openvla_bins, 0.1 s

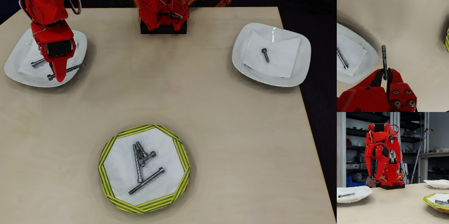R -178 -56 458, -20 64 74, 51 71 -48, 5. Camera 457, 0 -47 -88

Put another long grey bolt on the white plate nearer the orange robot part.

122 121 134 134 125 122 0
